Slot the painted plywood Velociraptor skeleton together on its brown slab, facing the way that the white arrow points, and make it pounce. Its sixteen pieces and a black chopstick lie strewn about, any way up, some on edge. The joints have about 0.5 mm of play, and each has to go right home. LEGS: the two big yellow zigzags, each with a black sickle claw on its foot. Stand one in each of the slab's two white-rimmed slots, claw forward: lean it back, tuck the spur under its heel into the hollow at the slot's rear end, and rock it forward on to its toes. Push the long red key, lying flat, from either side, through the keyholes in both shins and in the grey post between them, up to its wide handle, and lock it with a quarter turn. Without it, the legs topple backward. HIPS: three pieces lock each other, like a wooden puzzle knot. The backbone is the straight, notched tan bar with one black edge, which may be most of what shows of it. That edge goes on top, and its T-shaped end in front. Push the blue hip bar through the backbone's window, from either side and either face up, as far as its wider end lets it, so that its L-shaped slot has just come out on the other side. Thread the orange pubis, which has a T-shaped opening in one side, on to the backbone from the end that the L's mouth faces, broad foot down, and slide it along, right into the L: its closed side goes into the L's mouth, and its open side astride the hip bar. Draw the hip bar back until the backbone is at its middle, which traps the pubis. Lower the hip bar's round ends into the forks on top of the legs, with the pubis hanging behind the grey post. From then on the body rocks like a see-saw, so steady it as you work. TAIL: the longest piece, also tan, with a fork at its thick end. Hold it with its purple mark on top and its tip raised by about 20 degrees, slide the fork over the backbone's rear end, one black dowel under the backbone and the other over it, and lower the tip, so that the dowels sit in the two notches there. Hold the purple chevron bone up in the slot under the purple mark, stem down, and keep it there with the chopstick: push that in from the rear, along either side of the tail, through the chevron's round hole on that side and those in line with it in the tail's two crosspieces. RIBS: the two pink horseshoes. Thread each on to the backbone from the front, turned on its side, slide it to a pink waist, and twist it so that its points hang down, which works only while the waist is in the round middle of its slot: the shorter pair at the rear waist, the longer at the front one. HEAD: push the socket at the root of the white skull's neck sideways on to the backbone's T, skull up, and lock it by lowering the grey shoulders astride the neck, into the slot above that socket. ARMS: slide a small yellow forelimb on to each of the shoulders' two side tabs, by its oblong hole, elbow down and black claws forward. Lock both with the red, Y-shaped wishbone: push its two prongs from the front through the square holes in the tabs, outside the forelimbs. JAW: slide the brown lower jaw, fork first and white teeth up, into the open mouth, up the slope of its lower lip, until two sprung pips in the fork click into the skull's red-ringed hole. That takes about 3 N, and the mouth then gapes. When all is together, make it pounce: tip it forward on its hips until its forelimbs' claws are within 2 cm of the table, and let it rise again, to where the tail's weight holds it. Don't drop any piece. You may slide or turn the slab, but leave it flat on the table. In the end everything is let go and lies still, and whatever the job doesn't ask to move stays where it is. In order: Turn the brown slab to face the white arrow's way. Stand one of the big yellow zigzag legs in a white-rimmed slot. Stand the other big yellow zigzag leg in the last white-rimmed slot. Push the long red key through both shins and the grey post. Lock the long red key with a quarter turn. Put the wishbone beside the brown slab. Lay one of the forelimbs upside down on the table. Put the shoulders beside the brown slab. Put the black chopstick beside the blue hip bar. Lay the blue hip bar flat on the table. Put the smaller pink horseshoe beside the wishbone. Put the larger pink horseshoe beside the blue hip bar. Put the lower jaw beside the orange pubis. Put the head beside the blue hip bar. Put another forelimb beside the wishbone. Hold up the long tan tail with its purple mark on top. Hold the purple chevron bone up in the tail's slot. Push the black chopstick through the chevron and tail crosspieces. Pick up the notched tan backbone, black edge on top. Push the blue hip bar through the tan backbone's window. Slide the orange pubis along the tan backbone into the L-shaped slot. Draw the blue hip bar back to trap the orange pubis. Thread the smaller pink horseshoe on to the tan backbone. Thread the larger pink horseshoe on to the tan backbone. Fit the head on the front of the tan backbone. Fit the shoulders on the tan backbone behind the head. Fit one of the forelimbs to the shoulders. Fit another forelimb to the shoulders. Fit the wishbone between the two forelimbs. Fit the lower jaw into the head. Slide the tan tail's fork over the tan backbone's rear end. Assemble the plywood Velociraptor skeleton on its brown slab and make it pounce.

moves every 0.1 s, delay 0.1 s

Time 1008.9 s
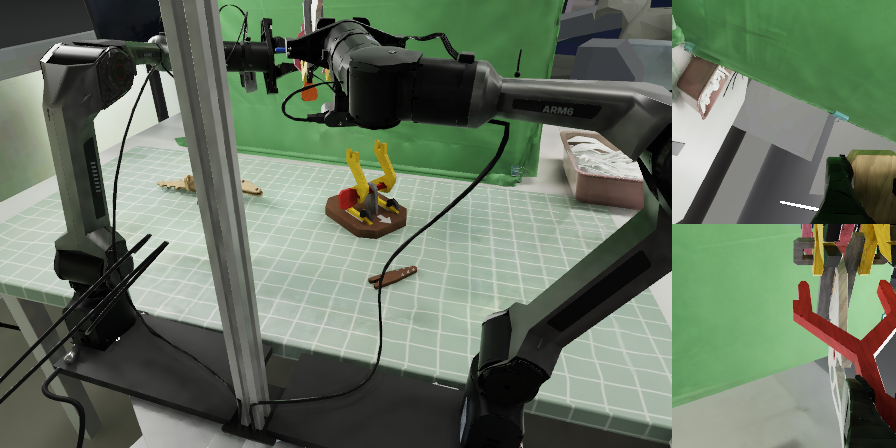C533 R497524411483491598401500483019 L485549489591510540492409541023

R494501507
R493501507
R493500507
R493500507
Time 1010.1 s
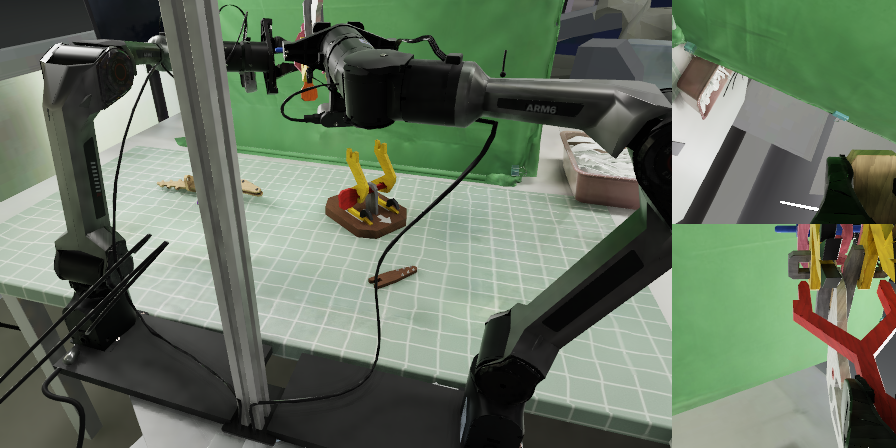C533 R496525415481492598402500481019 L485549489591510540492409541023

hold
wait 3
R500502502
R499504504501501500490
R499505506
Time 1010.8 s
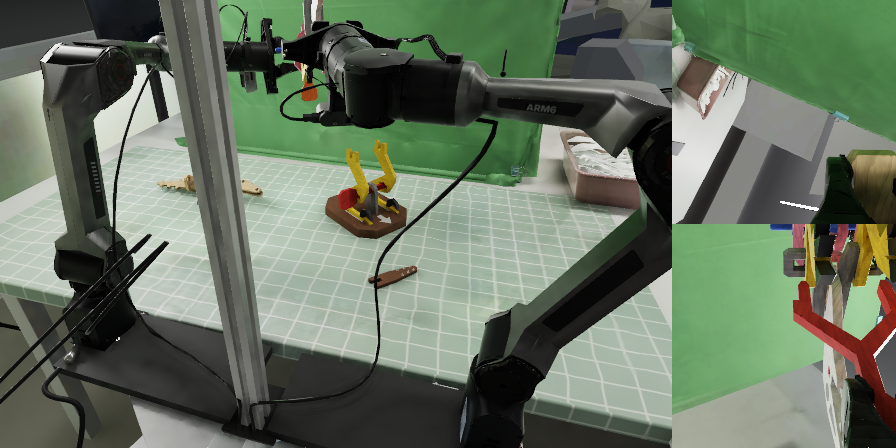C533 R495525415481491598402499480019 L485549489591510540492409541023

R499506507
R499507508
R499506506
R499506503
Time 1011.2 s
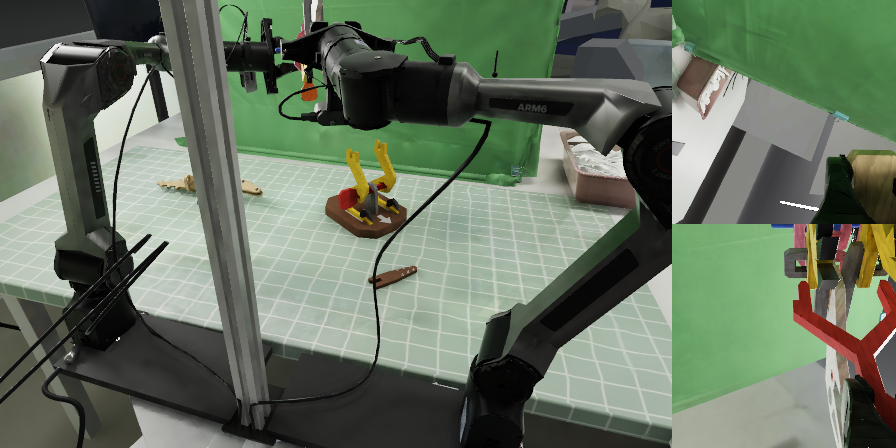C533 R495525417481490598402499481019 L485549489591510540492409541023

R500505501
R501504501
R501504501
R501504501
R500504501
R500503500
R500502500
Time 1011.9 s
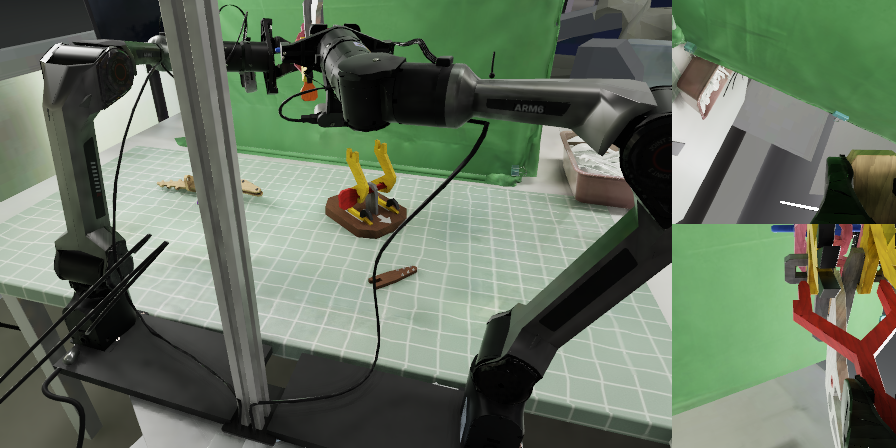C533 R495526417481490598402499481019 L485549489591510540492409541023

hold
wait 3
R500502502
R499503505
R499503506
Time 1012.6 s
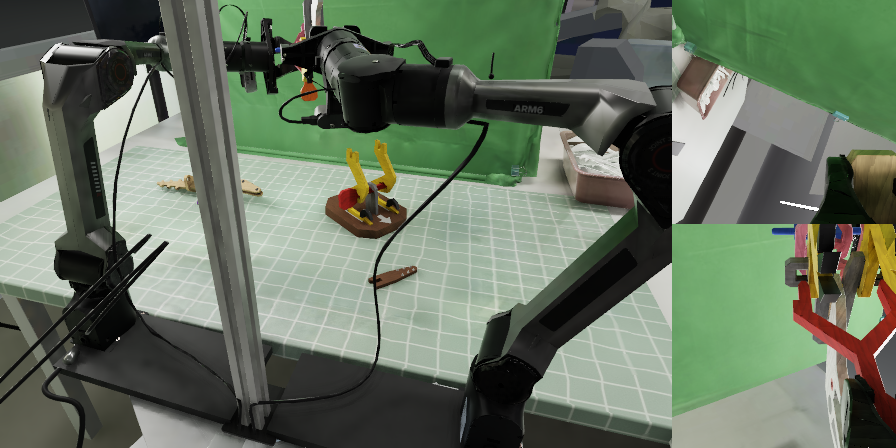C533 R495527418482490598402499481019 L485549489591510540492409541023

R498502506
R499501504
R499500502
hold
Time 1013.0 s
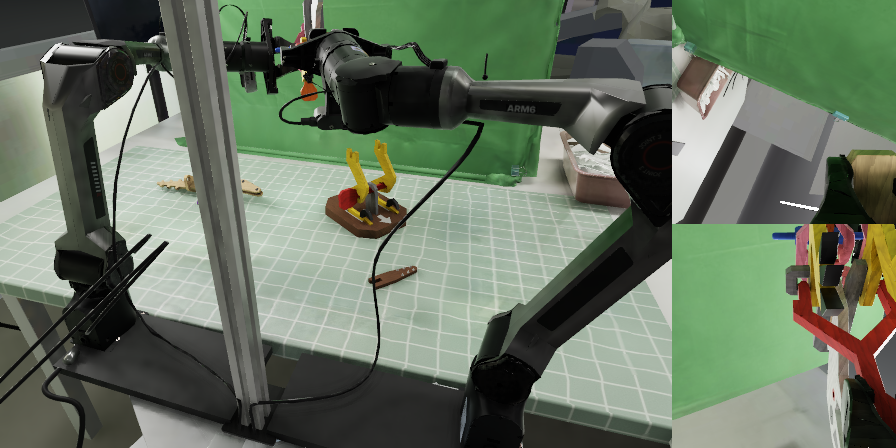C533 R494527419482491598402499481019 L485549489591510540492409541023

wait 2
R500499501500500501490
R499499502
R499499503
R499499503
R500498503
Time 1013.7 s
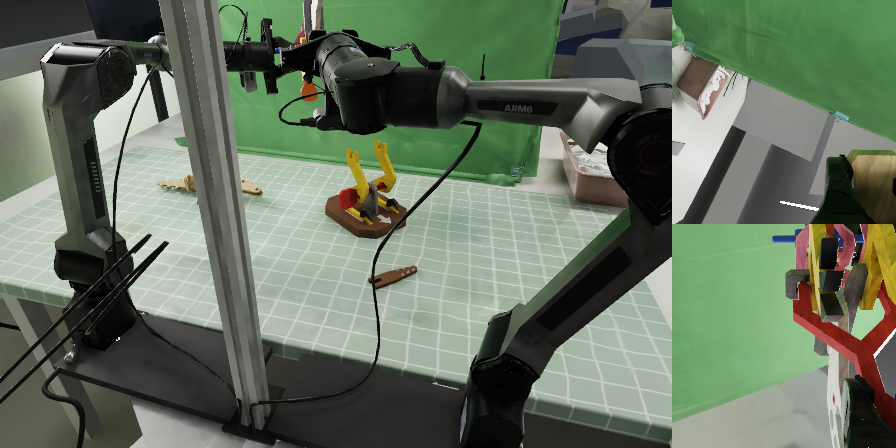C533 R494528420482491598402499482019 L485549489591510540492409541023

R499498503
R500500500
hold
L501499498
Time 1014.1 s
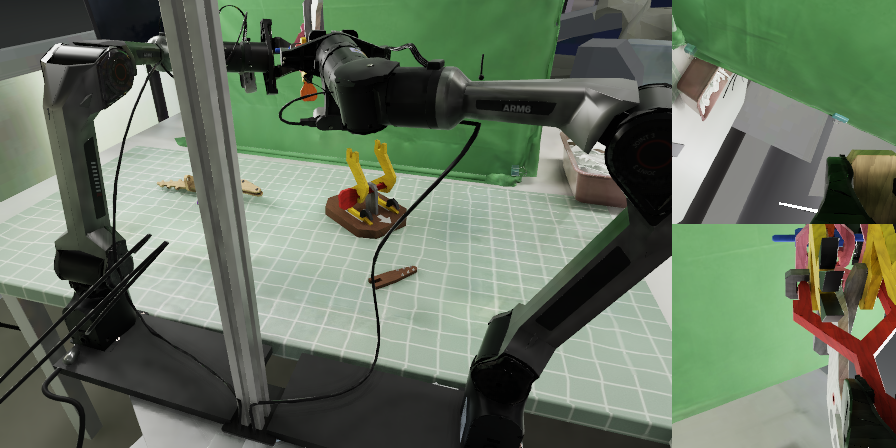C533 R494528421482491598402499481019 L484550489591510540492409541023

L501499498
L501499498
R500500500
R499499501
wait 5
R501498502
R501498502
hold
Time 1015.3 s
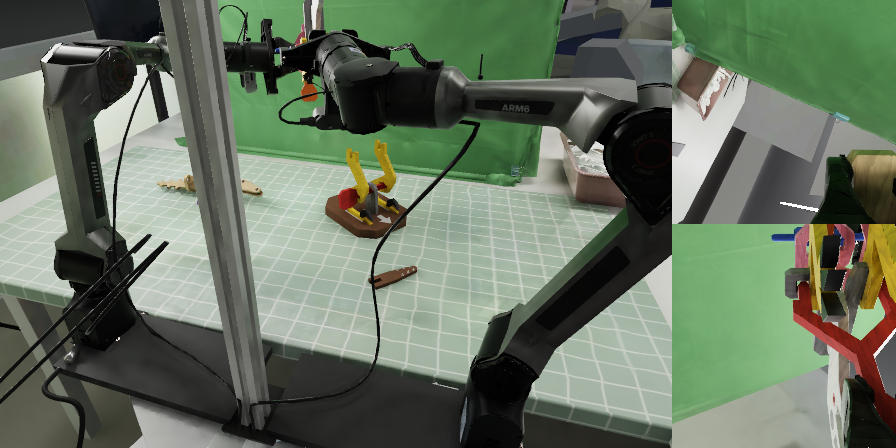C533 R494528421482491598402499481019 L485549489591510540492409541023

hold
L499501501
L499501501
L499501501
L499501501
L499501501
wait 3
R500500501
R499501503
R499501505
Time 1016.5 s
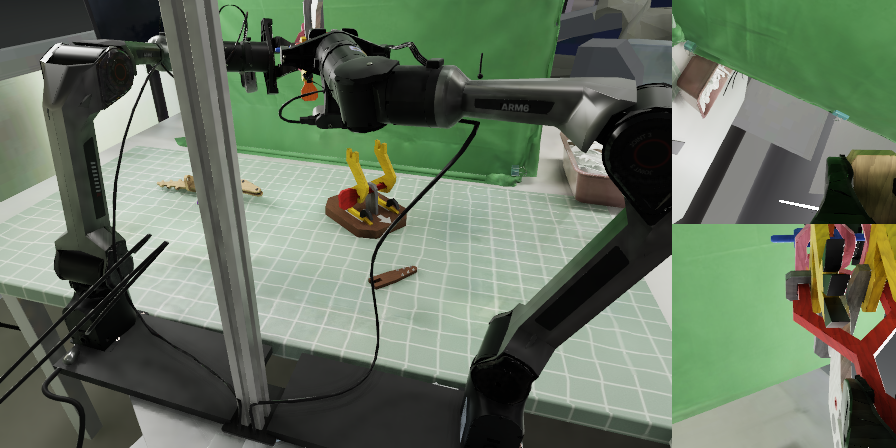C533 R494528421481491598402498481019 L485549489591510540492409541023

R499502506
R498502506
R498502506
R497502505
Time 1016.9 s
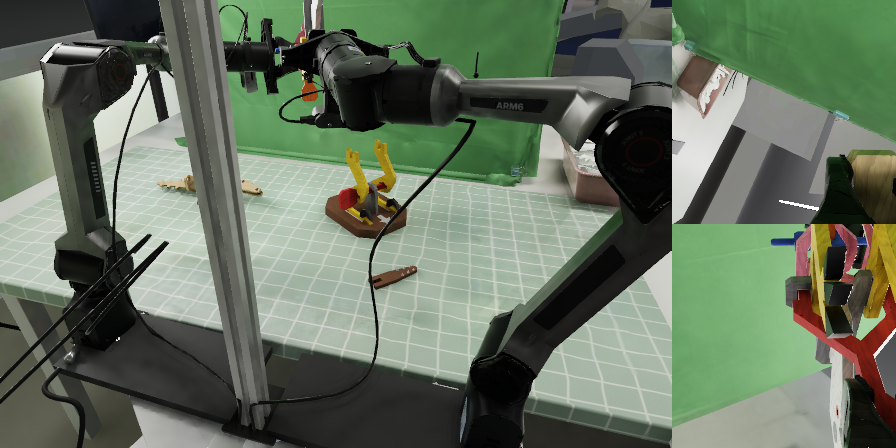C533 R494528423481491598402499481019 L485549489591510540492409541023

R497502505
R497502505
R498502505
R498501503
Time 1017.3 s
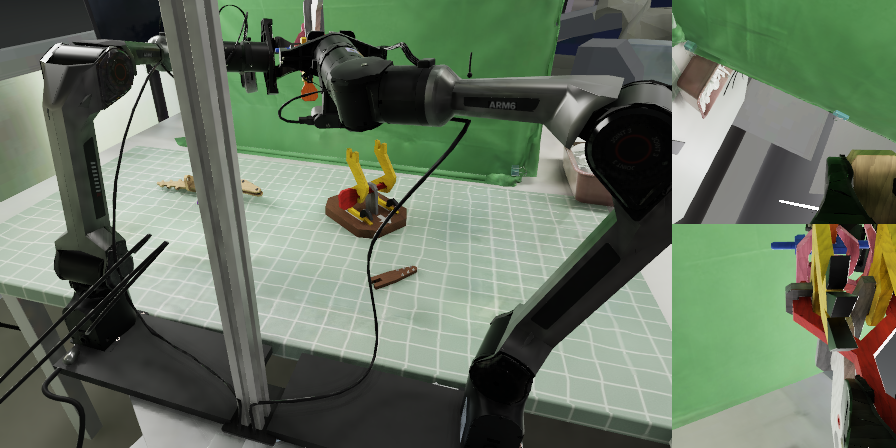C533 R493529425482491598402499481019 L485549489591510540492409541023

R499501502
hold
hold
hold
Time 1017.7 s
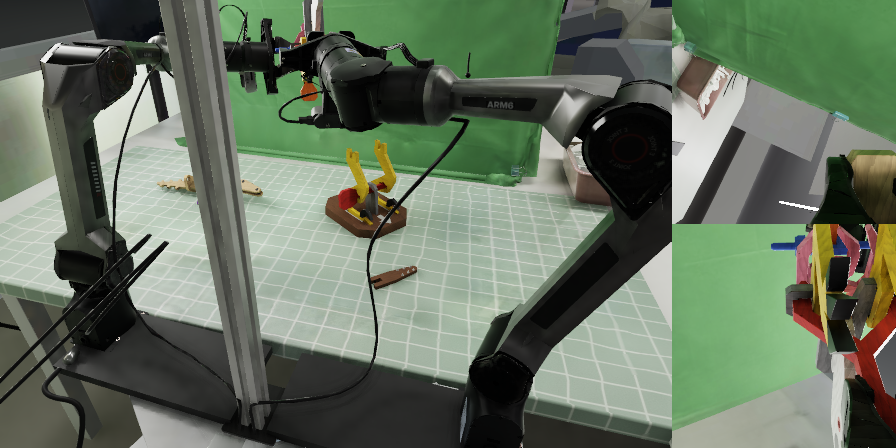C533 R493529425481491598402499481019 L484549489591510540492409541023

hold
hold
hold
hold
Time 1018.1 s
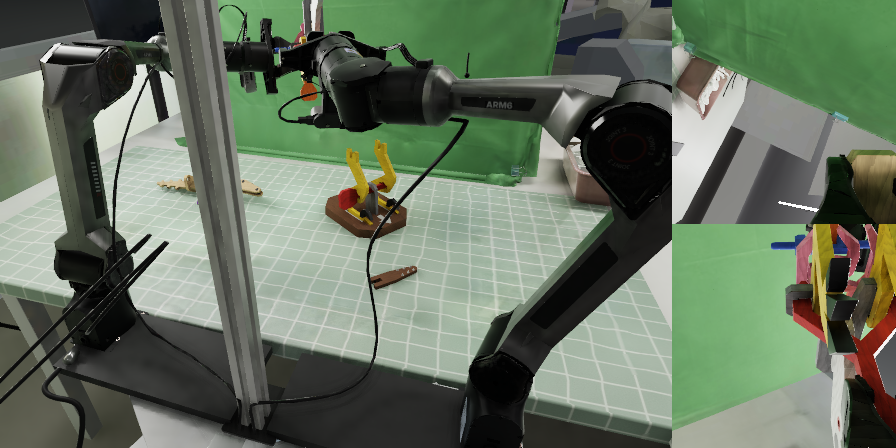C533 R493529425481491598402498481019 L484549489591510540492409541023

R499501500500500499514
R499501500500500499512
R499501500500500499509
hold
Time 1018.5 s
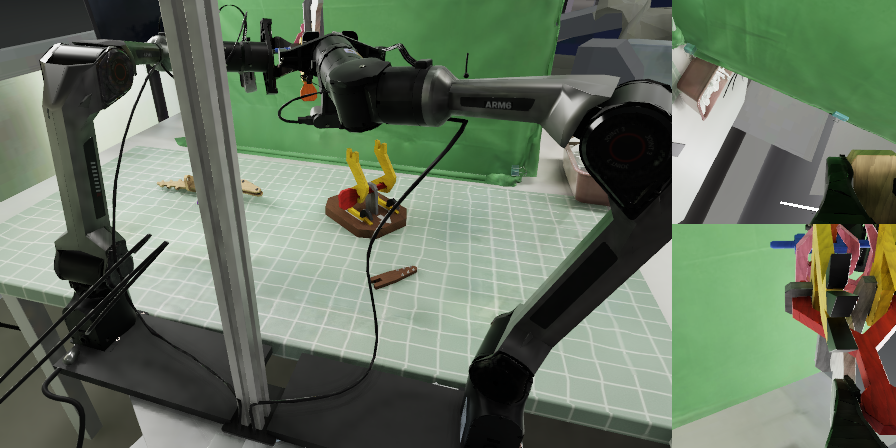C533 R493529426481490598402499481030 L484549489591510540492409541023

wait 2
R501501492
R502502487
R504502484
R507500487
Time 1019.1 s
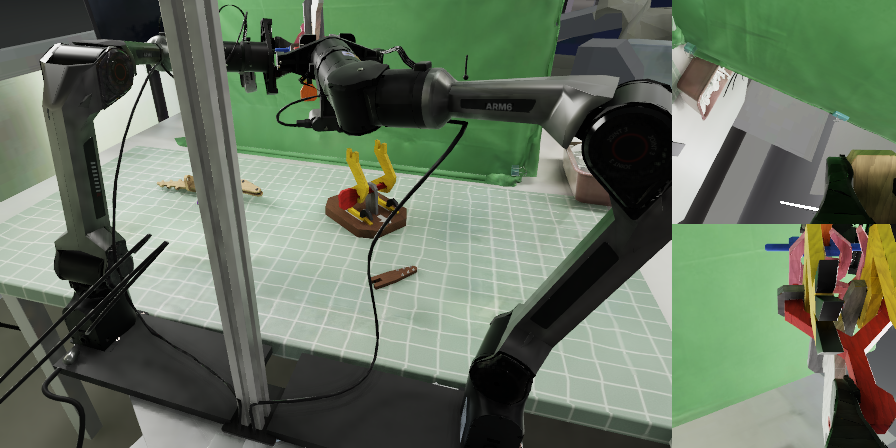C533 R492530424480491598402500480030 L484549489591510540492409541023

R508499489
R508499490
R508500489
R508500489
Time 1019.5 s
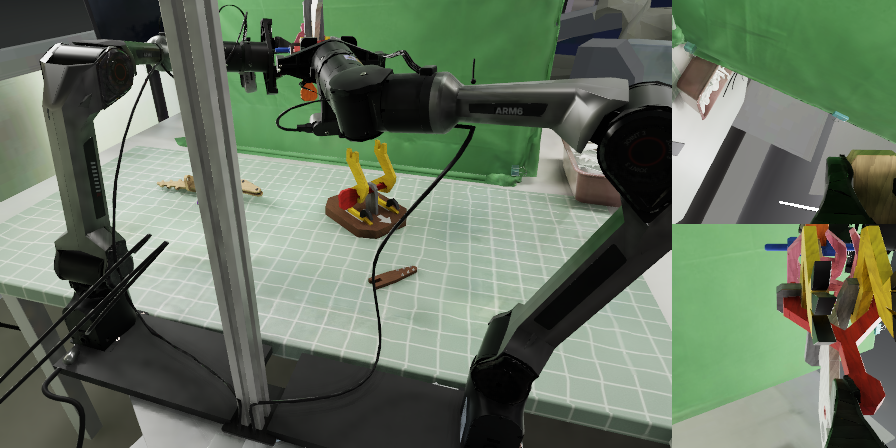C533 R492530421480491598402500480030 L484549489591510540492409541023

R508500489
R508499490
R508499493
R507499495
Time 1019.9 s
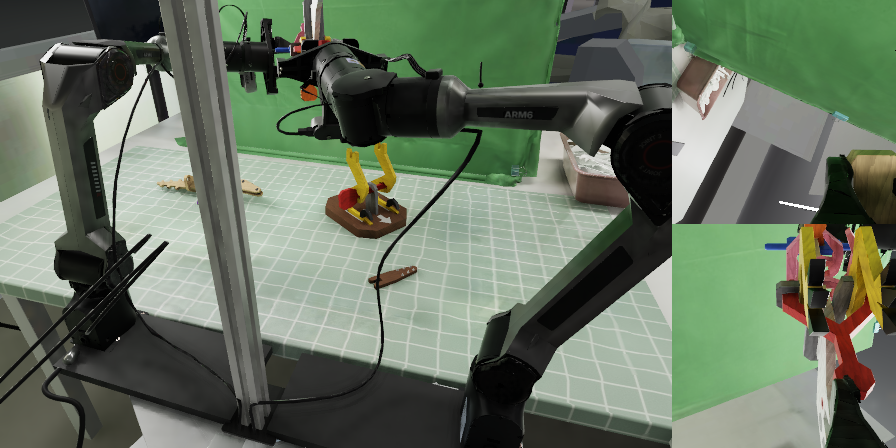C533 R493530418480491598402500480030 L484549489591510540492409541023

R506499497
R506499497
R506499498
R506499498
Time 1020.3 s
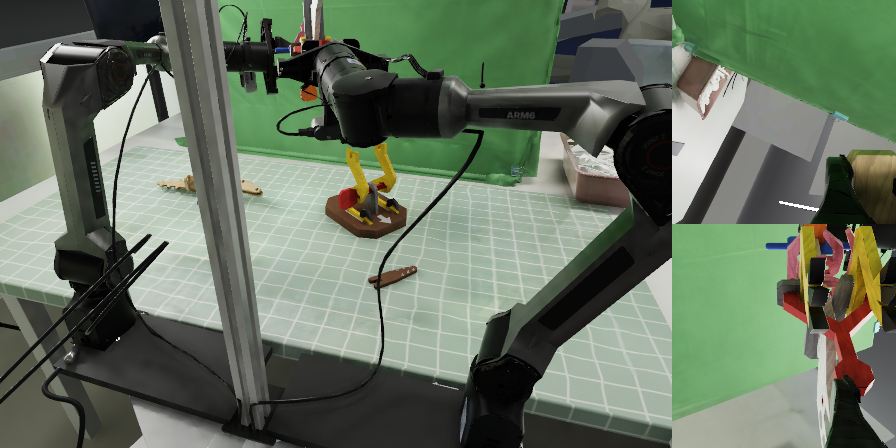C533 R493530417480491598402500480030 L484549489591510540492409541023

R505499498
R503500499
hold
hold
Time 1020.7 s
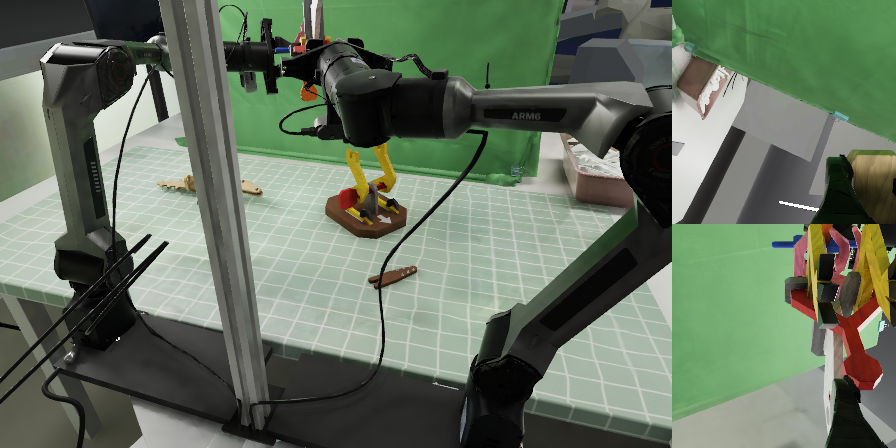C533 R495530417481491598402499481030 L484549489591510540492409541023

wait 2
R503501487 L495505502498496503490
R505503473 L491509504495492505490
R500502478502498493522 L485511507493488507490
R494500490505498486522 L481511509493485507490
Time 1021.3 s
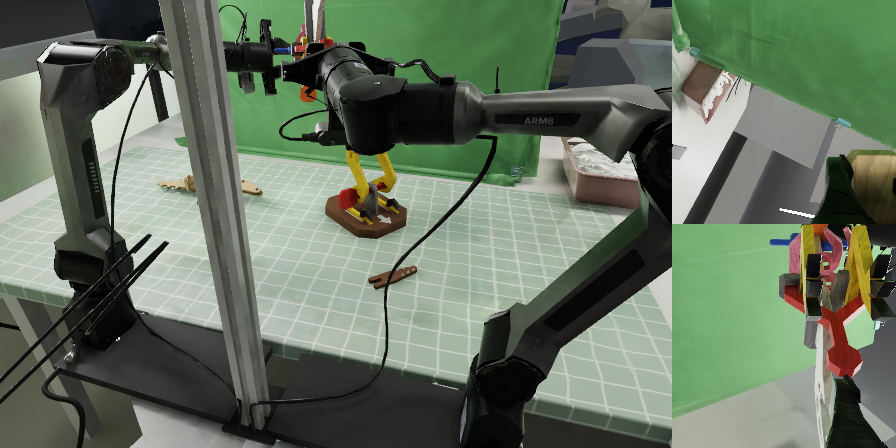C533 R495531412480490598402500480035 L483550489589514543493410544023

R487498499507496480512 L477509511494483507490
R481497502509495477500 L476507511495483506490
R477498503509494476500 L474502512497482505490
R476500505509494475500 L472499513498482504490
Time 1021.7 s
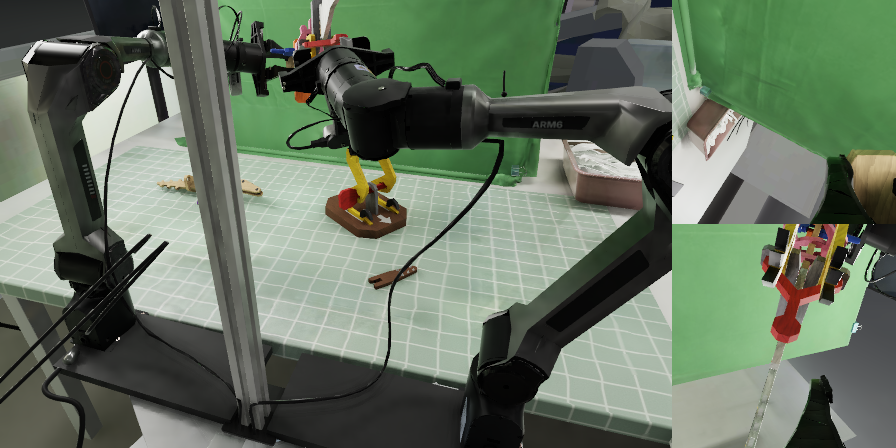C533 R493530410476488596404519478052 L477553491580523555492413548023

R475502505509494475500 L471498514499481504490
R476502505510494475500 L470498516500481504490
R476503505510494475500 L470501517500481504490
R477503505510495475500 L471504517501481505490
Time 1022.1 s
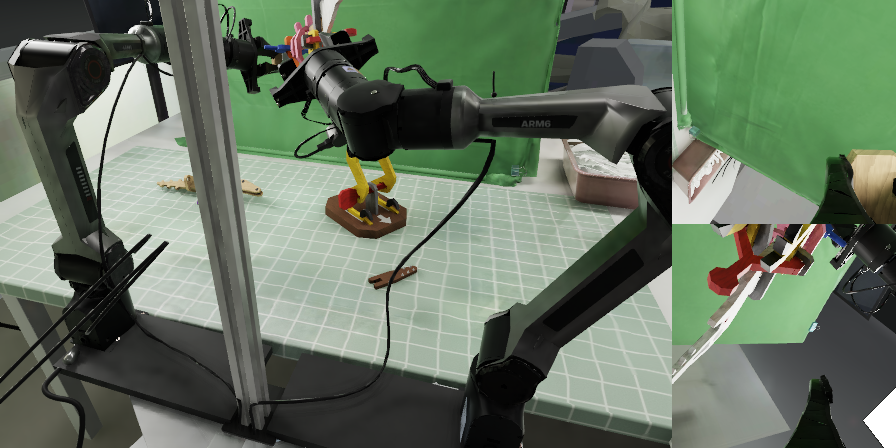C533 R487531411467487593414545476052 L469552495569527567487413548023

R478505506510495475500 L471502517502481505490
R478506506510495475500 L471499517504481504490
R479506505510495476500 L471494514507482504490
R479507505510495476500 L471490511509482503490
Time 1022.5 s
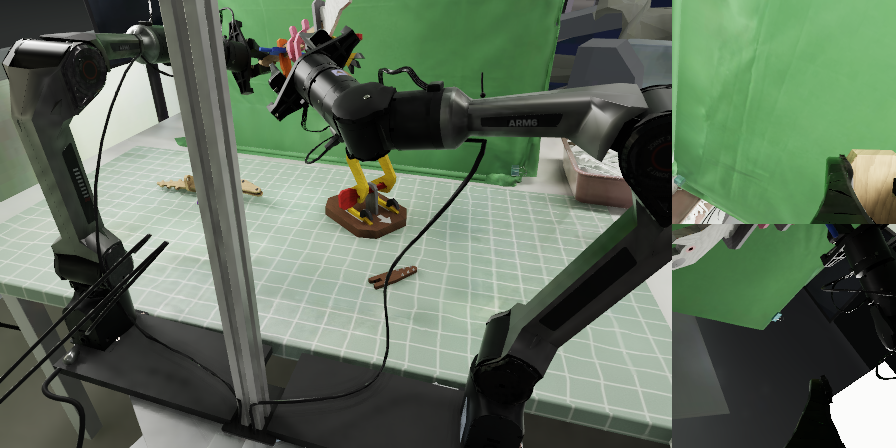C533 R481533413459487590430568478052 L461554499554530579483413545023

R480508505510495476500 L473488506512483504490
R480509506509495475500 L474487502513484504490
R481510506509495475500 L475492500513485505490
R482511506510495475500 L476497499512486507490
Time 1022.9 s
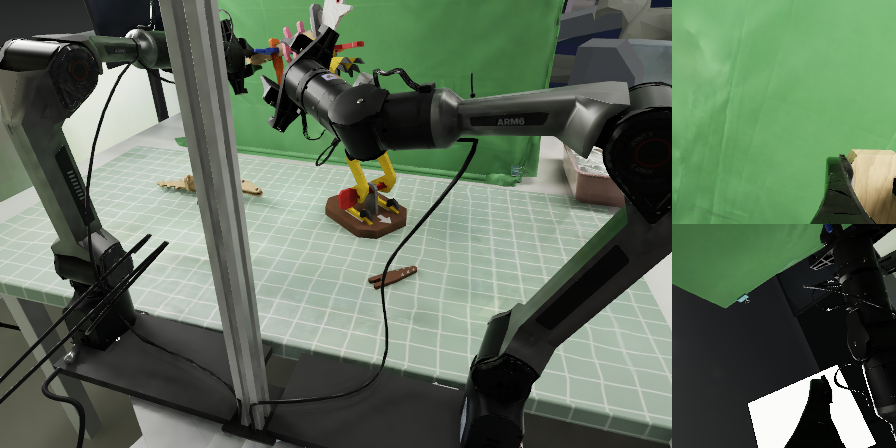C533 R477536414451490587450585482052 L455553500540525588480408535023

R483513506510494475500 L480511499510488511490
R484514506510494475500 L483522499508490514490
R485515506510494475500 L488525497509493516490
R485516506510495475500 L492523495510495516490
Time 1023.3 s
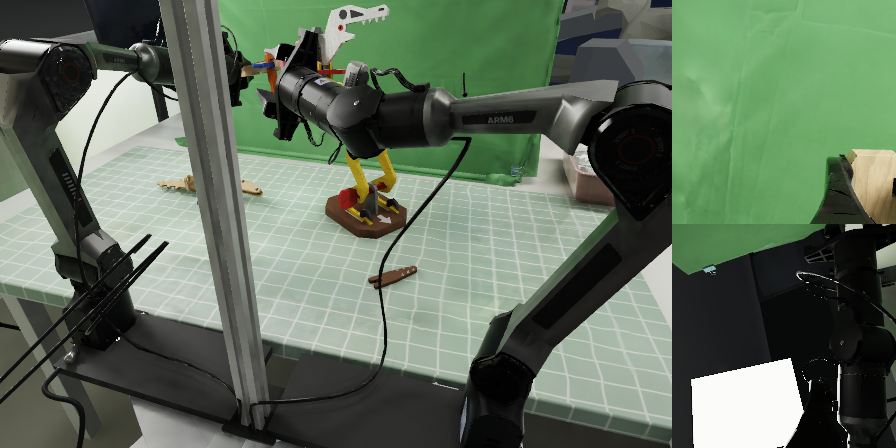C533 R473540415444495583475596489052 L450559498528522593487405527023

R486517506510495475500 L500516493512499514490
R487518507510495475500 L506511492513502512490
R489518507509494475500 L511509491512505510490
R490519507509494476500 L515510491510506508490
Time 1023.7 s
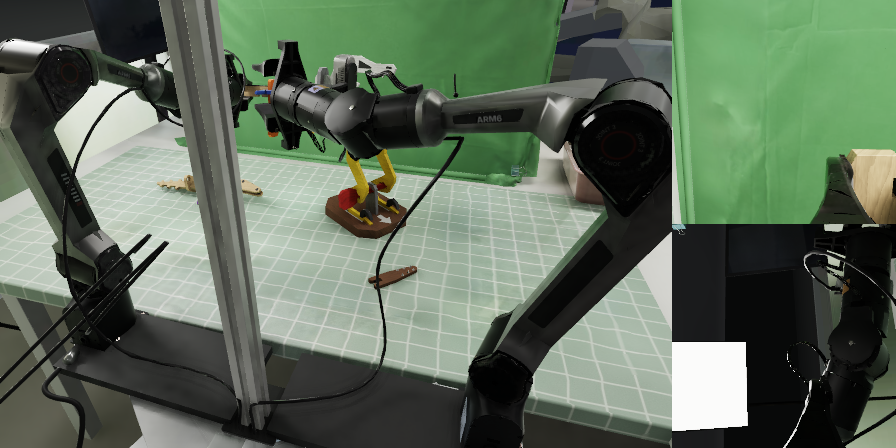C533 R470546416439502580500600498052 L451568495526519595501402520023

R491520507509494476500 L515513491508507506490
R493521507509494475500 L515515491506507505490
R494522508509494475500 L510516495507506501490
R495522508509494475500 L506515498509505498490
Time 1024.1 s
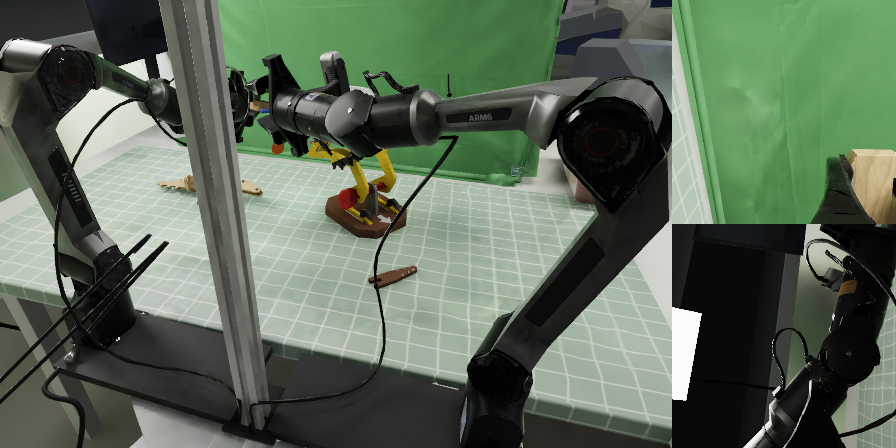C533 R468552417436511576525596508052 L455574491532518593509402516023

R497523508509494475500 L501511501510505492490
R498524508509493475500 L498507502510506489490
R499524508508493475500 L499505500509508486490
R500524508508493475500 L503504496508510486490
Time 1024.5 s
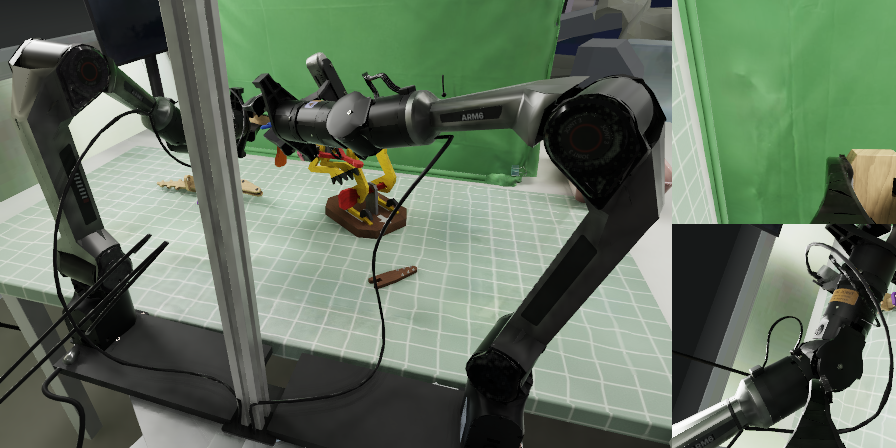C533 R468559419435521573548586519052 L455581490538511592503401511023

R501524508508492476500 L504500496506509490490
R502524508507492477500 L504496497505506494490
R502525508507491477500 L502493499504503497490
R502525507507490476500 L501494500504501498490
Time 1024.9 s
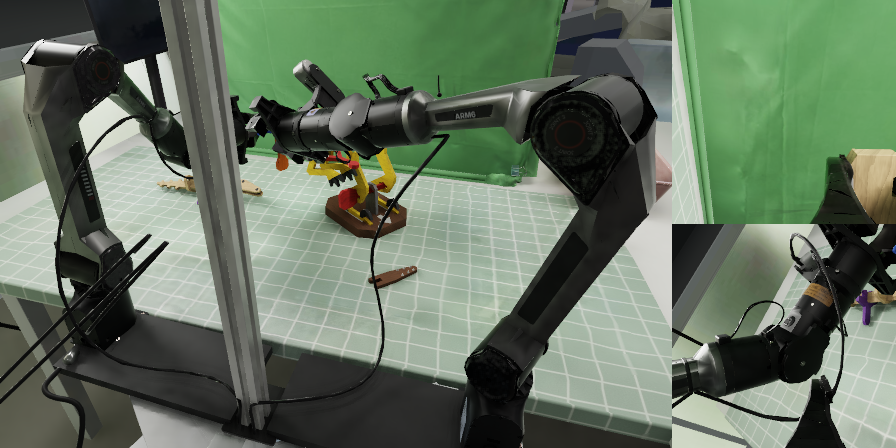C533 R470567421435531569566569530052 L456583489545505589495400508023

R503524506507489476500 L500495500504501498490
R504524506507489477500 L500494500504501499490
R505524505507488478500 L500495500503501499490
R505524505507488478500 L501498500
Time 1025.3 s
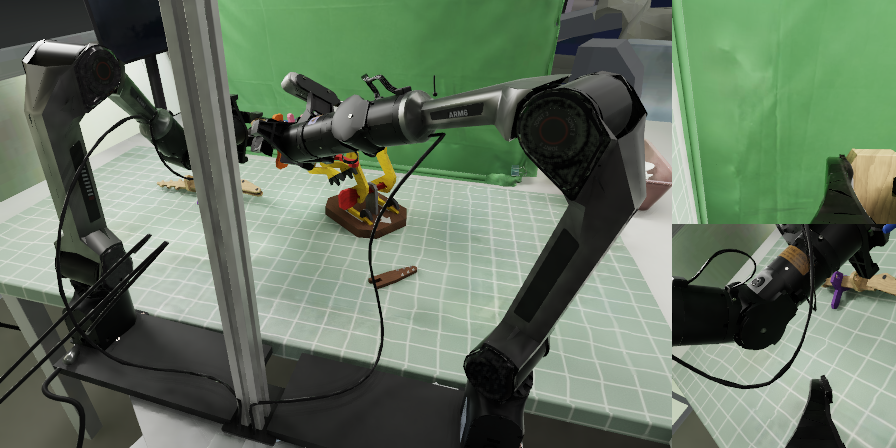C533 R471574421437543565576549543052 L456582489546503589494400506023

R506524505507487479500
R506523504506487480500
R507524503506486480500
R508524503505486480500
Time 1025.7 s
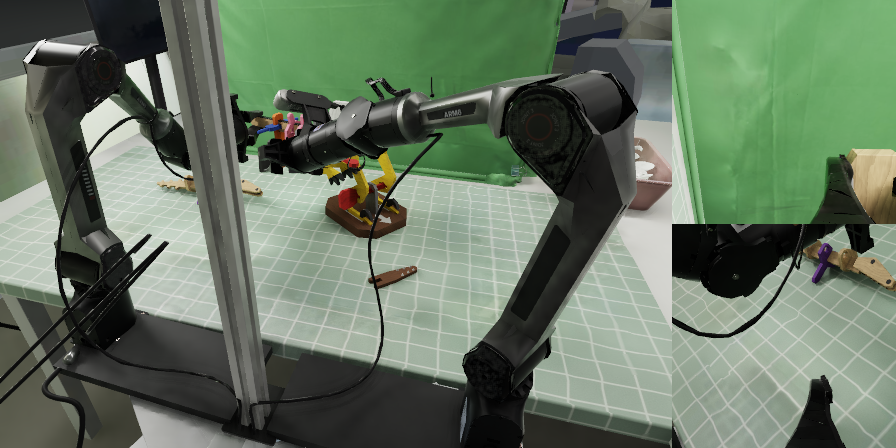C533 R474581422439552559578527557052 L456581489546501589493400505023

R510524503505485479500
R511524503504485479500
R513525502504484479500
R514525502504484479500
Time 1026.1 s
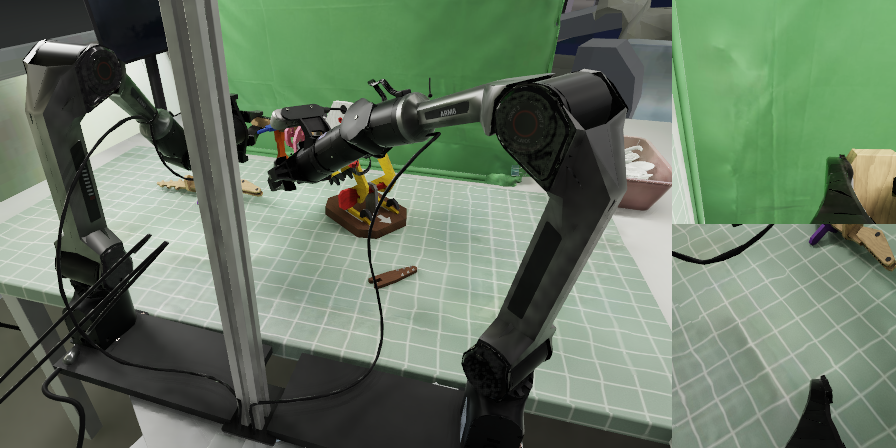C533 R477589422442562553571507570052 L456581489546501589493400505023

R516526501503484480500
R517525501503484480500
R519525501502484480500
R520525500501484480500
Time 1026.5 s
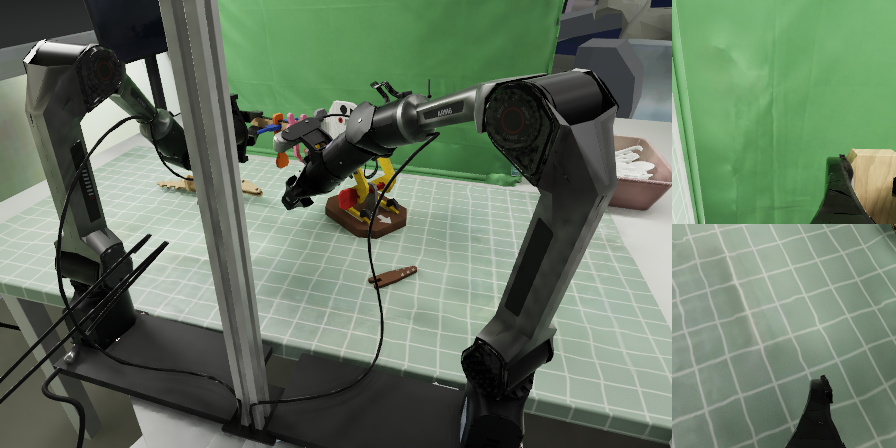C533 R482596421448572546558490581052 L456582489546501589493400505023

R522525500501484480500
R523525499500483481500
R525524499499483481500
R526523498499482481500
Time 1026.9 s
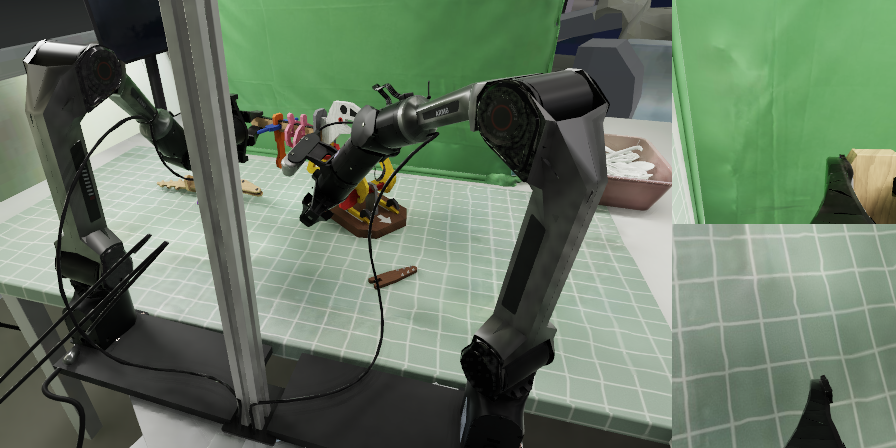C533 R489604420456582538539479590052 L456582489546501589493400505023

R527522497498482482500
R528522496497482482500
R529521495496482482500
R530521495496482482500
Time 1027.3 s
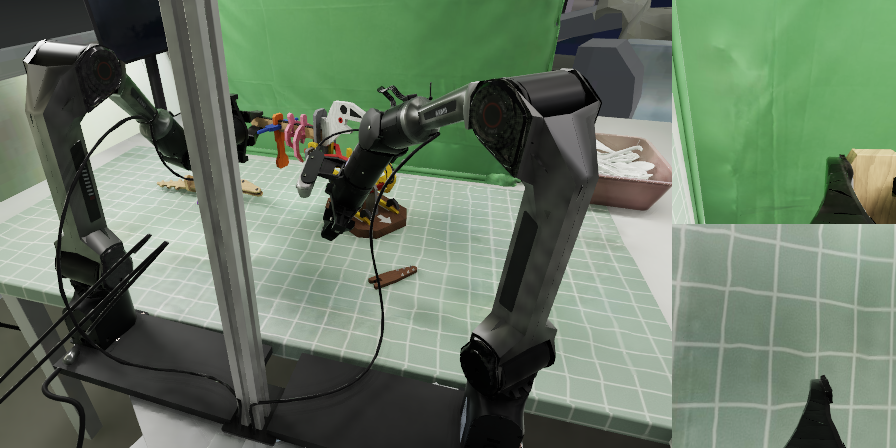C533 R498610419466590529516475596052 L456582489546501589493400505023

R531520494495481483500
R532519494494481483500
R533518493493481484500
R534517492492481484500
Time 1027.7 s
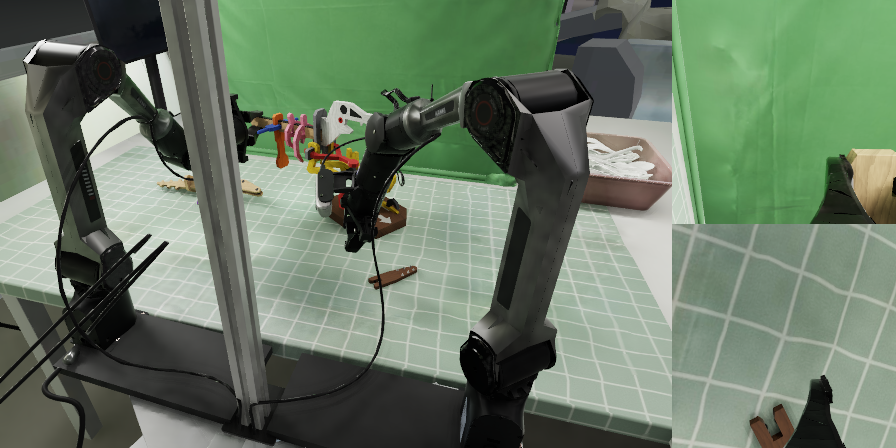C533 R507616416478596519491479597052 L456582489546501589493400505023

R533515491492482486500
R530512492492484487500
R526510492493487489500
R517507495495492493500
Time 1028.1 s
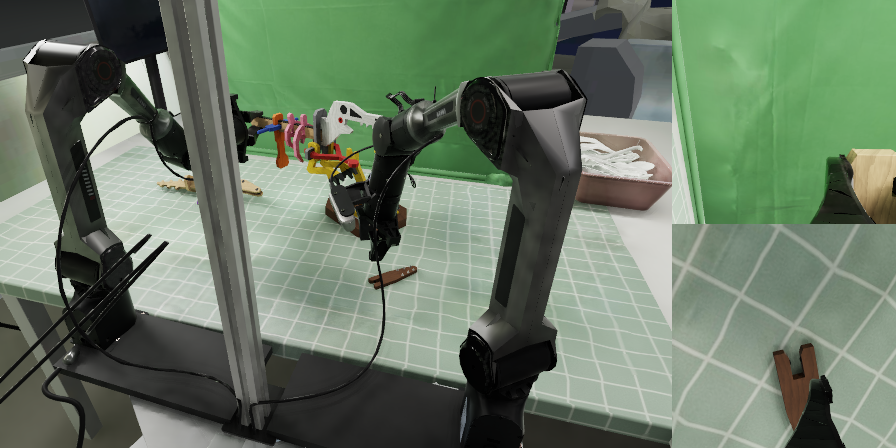C533 R516619414489599510470487595052 L456582489546501589493400505023

R514506496495494495500
R513506496495495495500
R514506496494494495500
R513505496495495495500
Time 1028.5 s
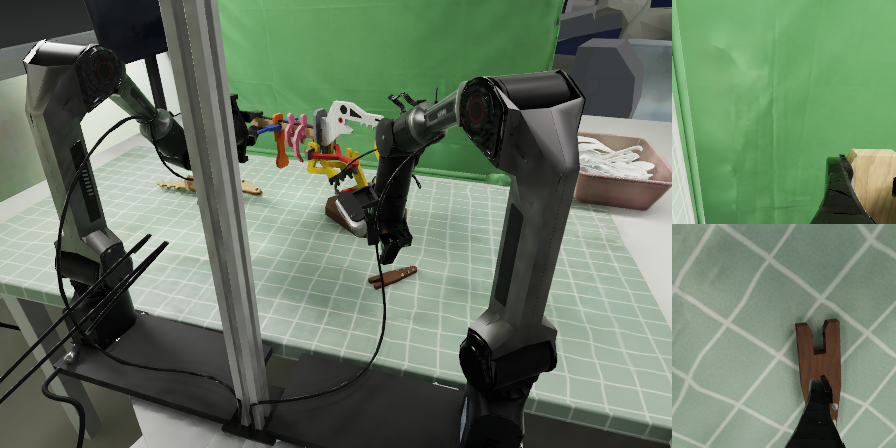C533 R520621413494600506462492592052 L456582489546501589493400505023

R512504497495495495500
R512504497495495496500
R512505496495495496500
R510504497496497497500
